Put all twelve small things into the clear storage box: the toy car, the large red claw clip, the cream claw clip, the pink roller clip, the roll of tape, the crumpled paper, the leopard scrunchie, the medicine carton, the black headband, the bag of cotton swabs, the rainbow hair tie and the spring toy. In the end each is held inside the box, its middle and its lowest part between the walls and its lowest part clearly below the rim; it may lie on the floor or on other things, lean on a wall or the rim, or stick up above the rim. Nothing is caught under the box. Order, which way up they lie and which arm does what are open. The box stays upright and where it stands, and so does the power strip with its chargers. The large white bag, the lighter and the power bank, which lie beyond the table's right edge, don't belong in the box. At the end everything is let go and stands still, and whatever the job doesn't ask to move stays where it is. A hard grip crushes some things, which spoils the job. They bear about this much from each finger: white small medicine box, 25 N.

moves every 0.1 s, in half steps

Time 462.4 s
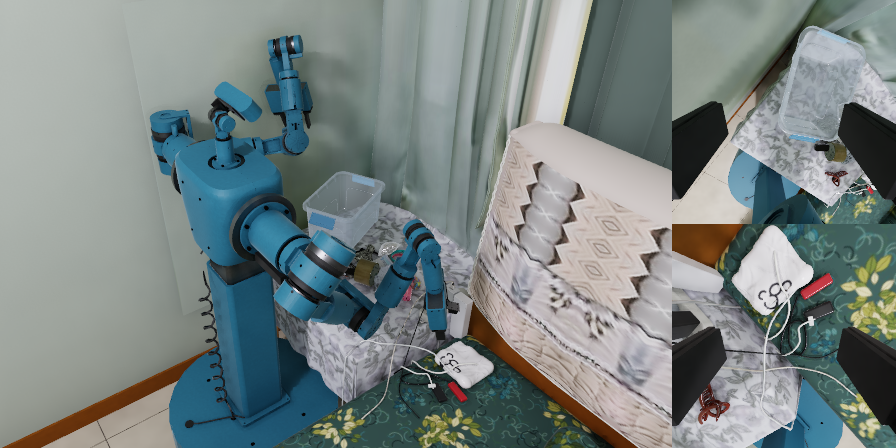C534 R578788550521597514491517402072e525779545 L471720726521596519596484477072e472710678

Le500500500
R496504499 L504502505499498502500e500498500
R496504499 L507506508495496504500e500496500
R496502499 L508510509492494507500e500494500
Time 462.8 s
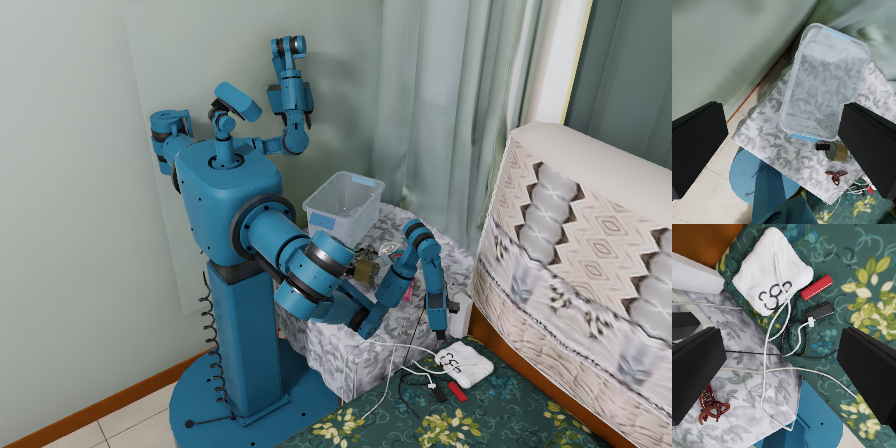C534 R578788550521597514491517402072e525779545 L471721726519597518597485479072e472710678

L510514513490494510500e500494500
L514518515490494513500e500492500
L516522515489492514500e501492498
L521526515488492516500e501492498
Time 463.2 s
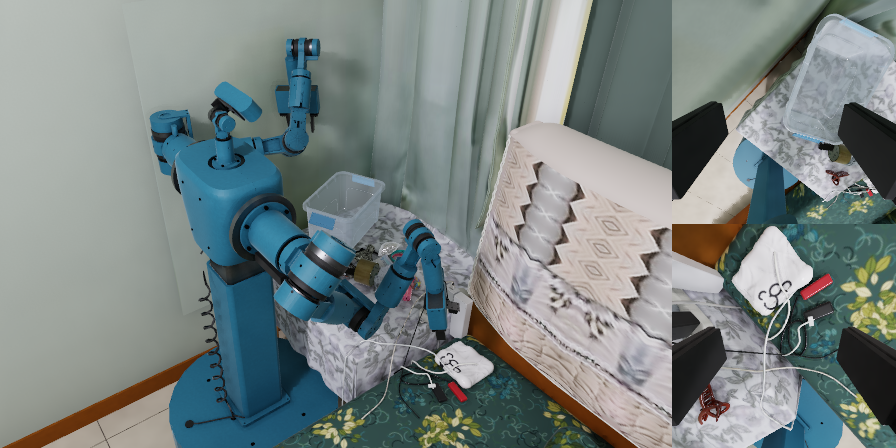C534 R578788550520597514491516402072e525779545 L474726730506599510599495487072e472709678

L525530516490494517500e500490500
L529536514490494520500e500492500
L534540511490494520500e500490500
L540544507490498520500e500488500
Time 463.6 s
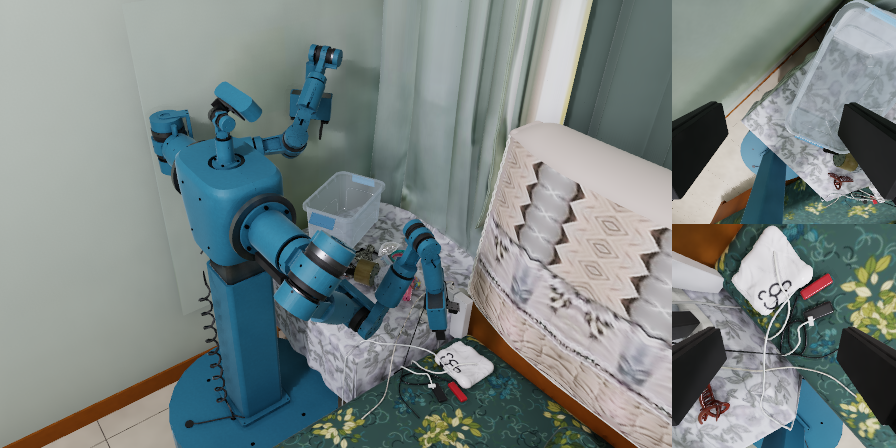C534 R578788550520597514491516402072e525779545 L480735733490599503599510492072e472707678

L543548502493500520500e500488500
L550552497496502519500e500490500
L556554489496504519500e500488500
L560554480498506516500e499488502
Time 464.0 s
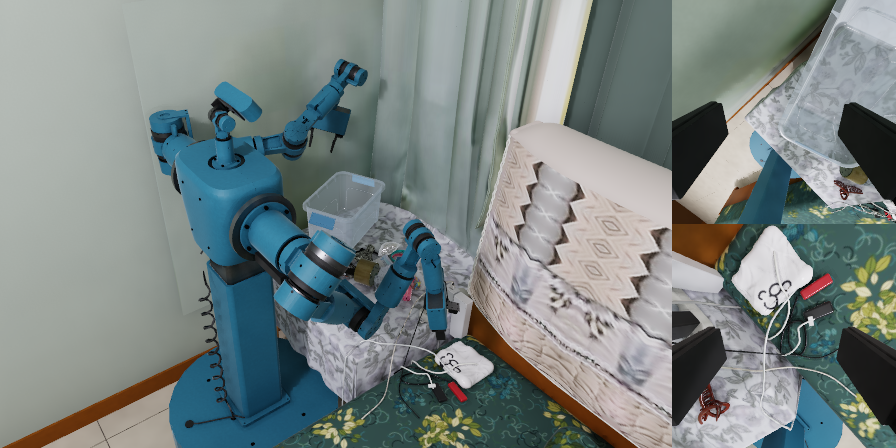C534 R578788550520597514491516402072e525779545 L491746732475597500596525490072e472705678

L566556472500508513500e500490500
L567558463502510511500e499488502
L571556451500514507500e499488502
L572552439500516503500e499488502
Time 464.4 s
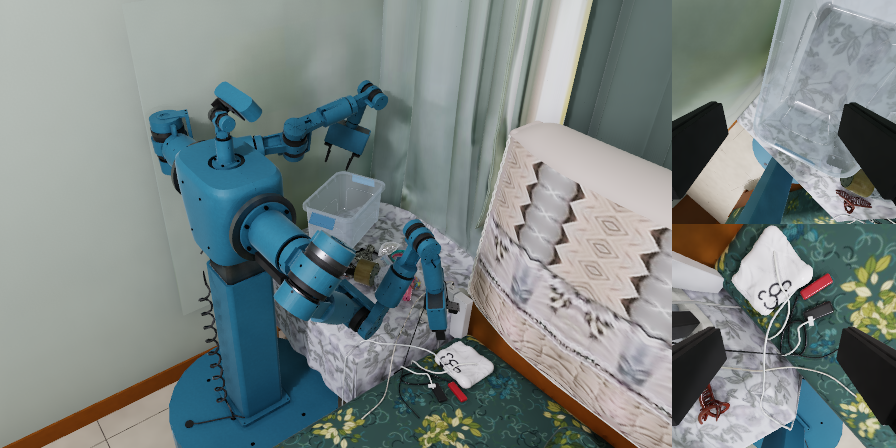C534 R578788550520597514491516402072e525779545 L505758723468595504593532483072e471703679

L574548428503516500500e499490502
L574544418502516497500e499488504
L570538410499518494500e497486508
L567530400497518490500e497488510
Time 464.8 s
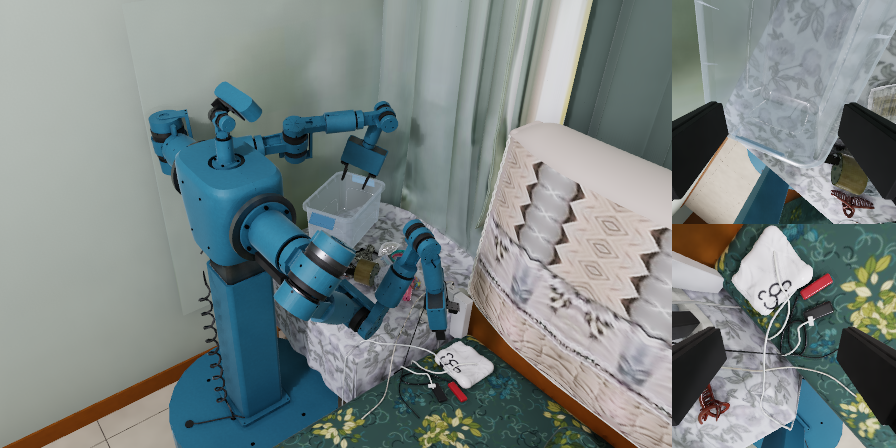C534 R578788550520597514491516402072e525779545 L520767706472595509592530473072e471701679

L564524390497516488500e498490506
L556518387495516486500e500488500
L546508397498514486500e498492506
L541502388492514484500e498496506
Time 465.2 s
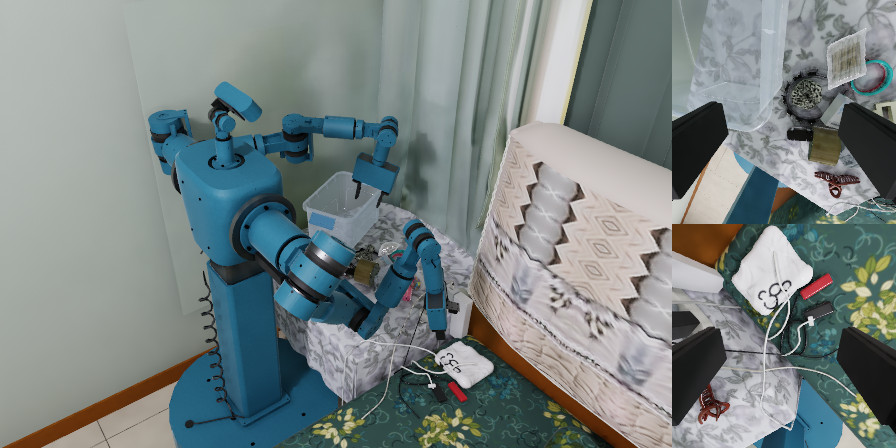C534 R578788550520597514491516402072e525779545 L532771682483598509590519462072e471700679

L533496392492514484500e498496506
L526492397492512484500e499494502
L519488407492510487500e500494500
L514486418493508490500e501496496
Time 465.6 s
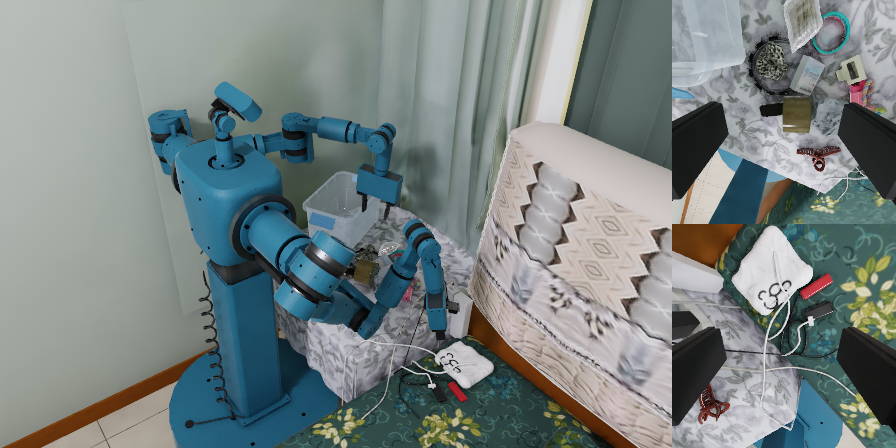C534 R578788550520597514491516402072e525779545 L537770662493600505589508454072e471699680

L511488428493506490500e500496500
L507488443494506491500e499498502
L504490461495504494500e499498502
L503494475e500498500
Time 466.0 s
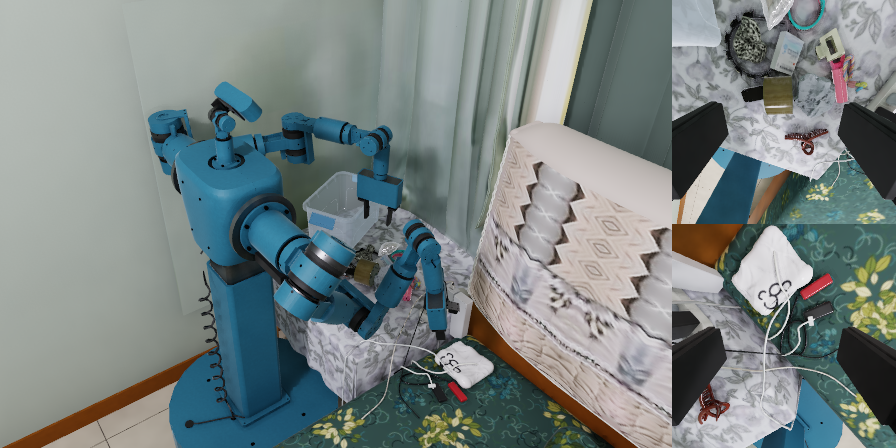C534 R578788550520597514491516402072e525779545 L538768652499600501587502451072e471699680

L502496491e500498500
hold
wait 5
L496518495
L490536490
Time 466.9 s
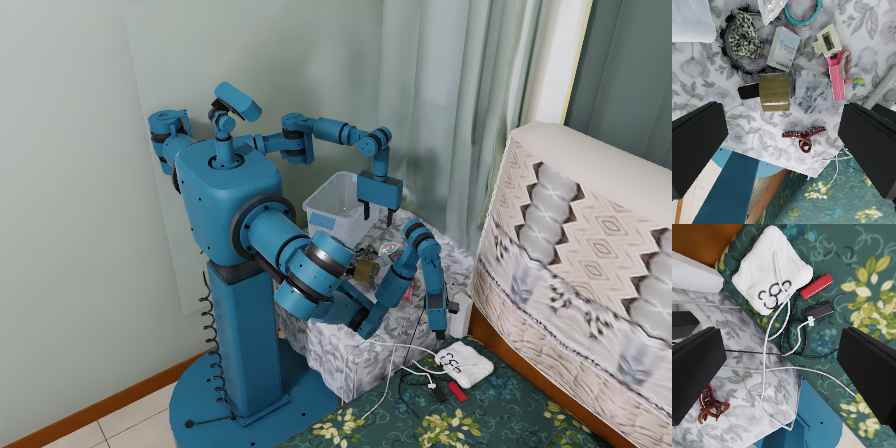C534 R578788550520597514491516402072e525779545 L538769649500600500587500451072e471700680

L482560484
L477578481
L477580481
L476576482e493534512
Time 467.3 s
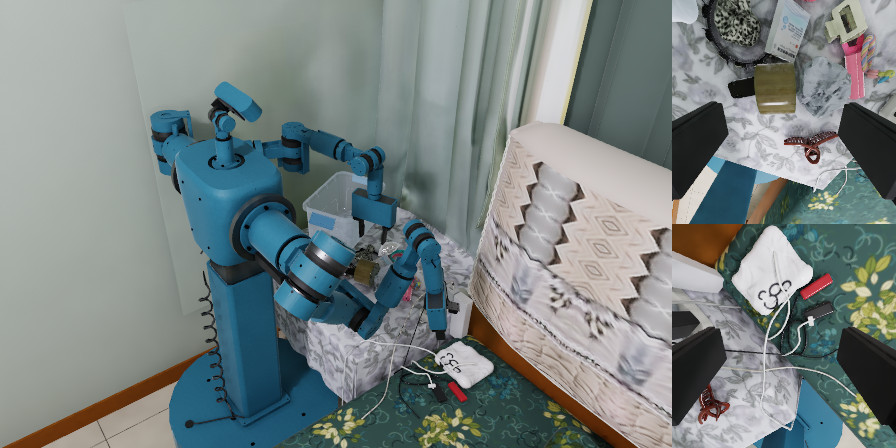C534 R578788550520597514491516402072e525779545 L534785645500600500587500451072e470708683

L482558487500502500500e494520511
L488540493
L494518495
L497504498
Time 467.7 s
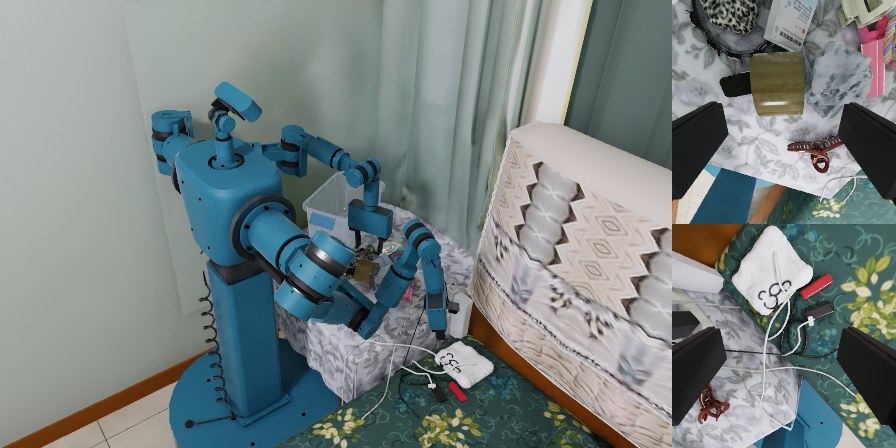C534 R578788550520597514491516402072e525779545 L531792644500600500587500450072e469711684

hold
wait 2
L499520502
L496540505
L495560504
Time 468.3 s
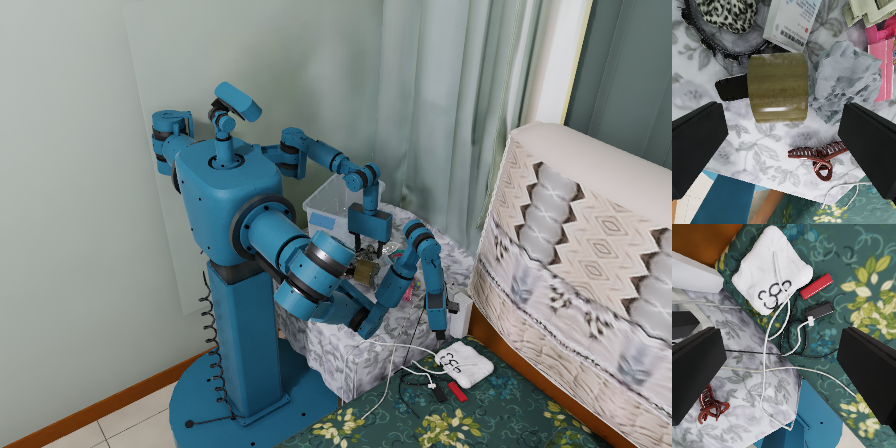C534 R578788550520597514491516402072e525779545 L531797644500600500587500450072e468714684

L493572502
L494564501
L497552500
L498538499
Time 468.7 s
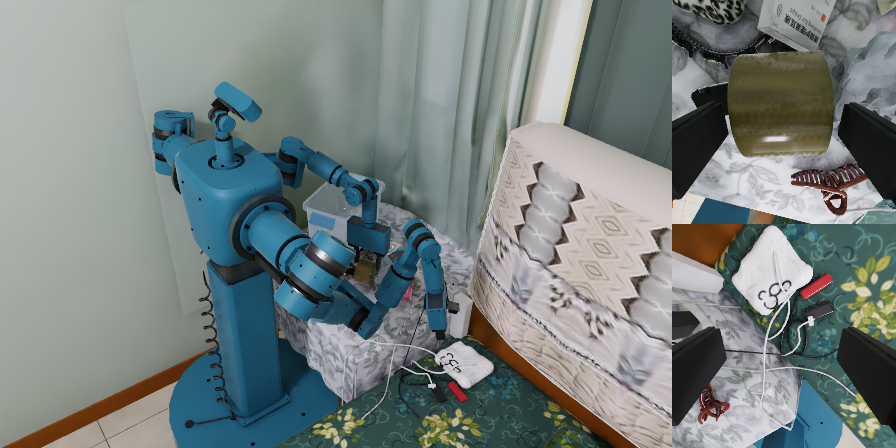C534 R578788550520597514491516402072e525779545 L531809645500600500587500451072e467721683

L498528499
L500514500500500500460
L500504500500500500460
L500500500500500500460
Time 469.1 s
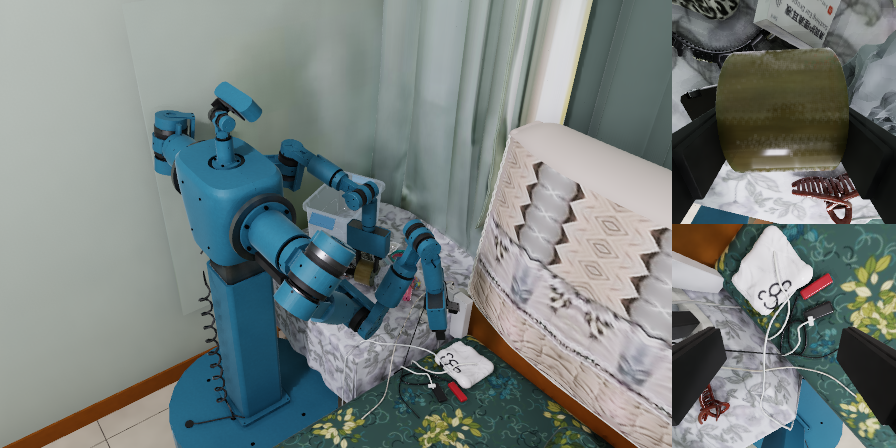C534 R578788550520597514491516402072e525779545 L531812645500600500587500451057e467723682

L498500499500500500460
L498500499500500500460
L500500500500500500460
L511484496
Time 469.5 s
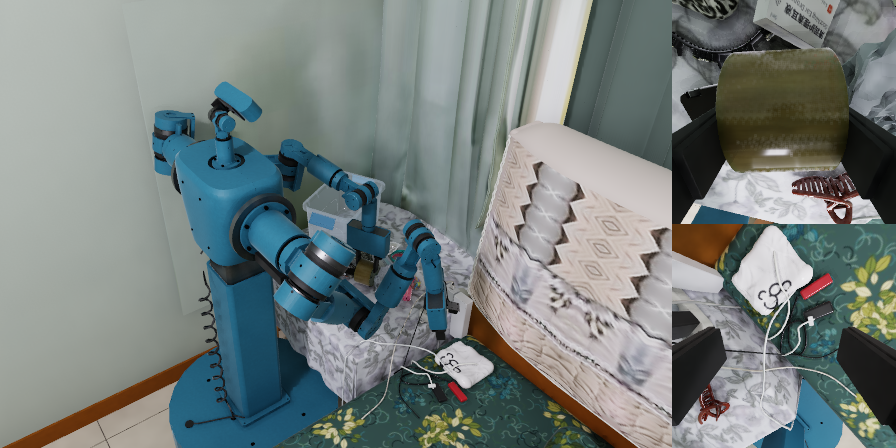C534 R578788550520597514491516402072e525779545 L531812645500600500587500451057e468722682

L521466488
L514434491
L504410498
L500400517
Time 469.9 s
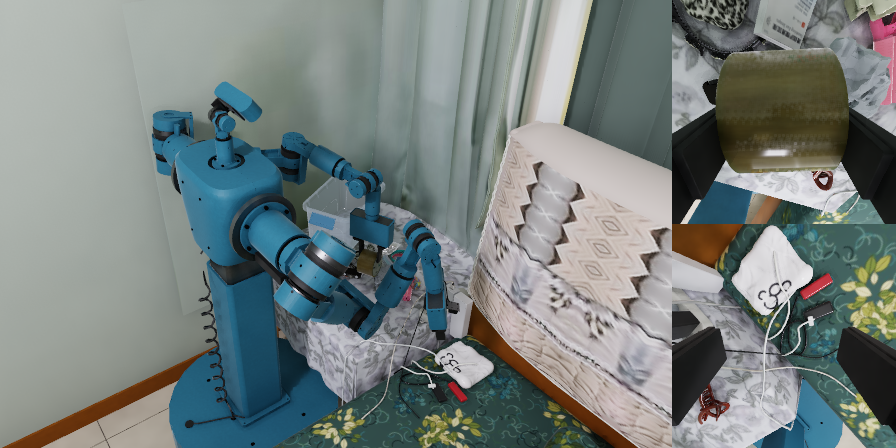C534 R578788550520597514491516402072e525779545 L533797644500600501587501450057e469714682

L497400530e497428540
L495418551498498499490e489438549
L491434566
L491458556501496498490
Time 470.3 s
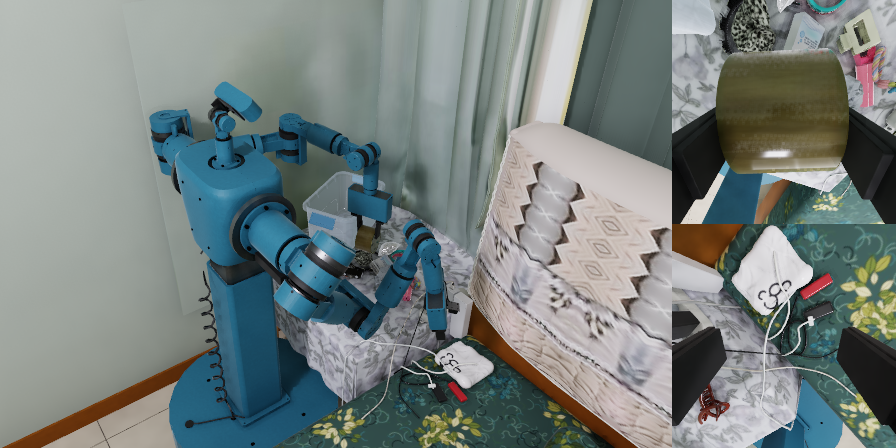C534 R578788550520597514491516402072e525779545 L531782654500600500587500451057e467704691

L495474541
L496488519
L499496504
hold
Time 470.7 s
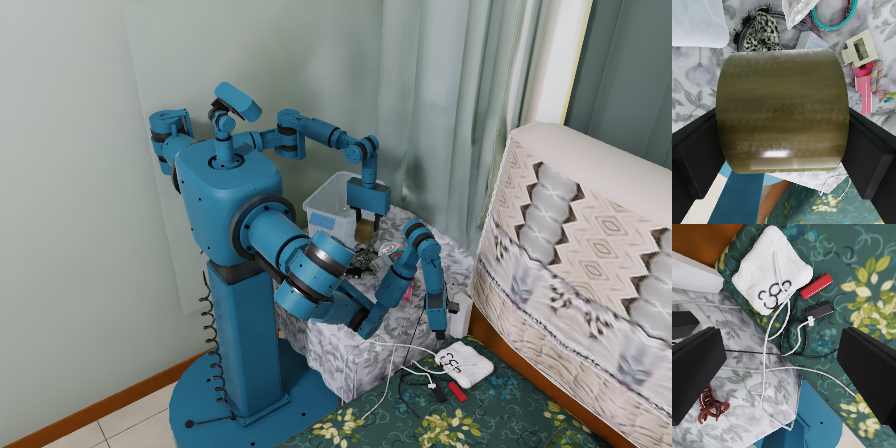C534 R578788550520597514491516402072e525779545 L530779658501600501588500452057e465702695

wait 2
L505496504e501502498
L515486516502504497490e499504502
L527472530504506491490e497508508
L537460547505508486490e493512512
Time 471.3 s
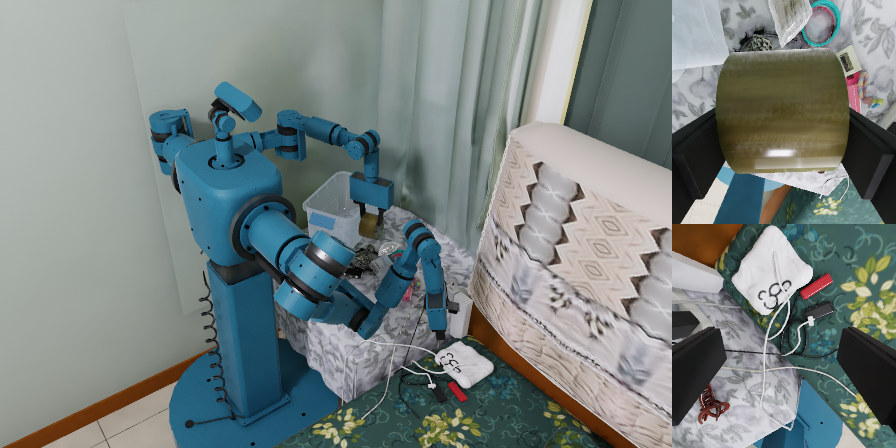C534 R578788550520597514491516402072e525779545 L534776661504600503586498450057e465703695

L541452565508508486490e492516514
L541446585510506487490e492520514
L535446601510504487490e491524516
L523450614511502488490e488526519
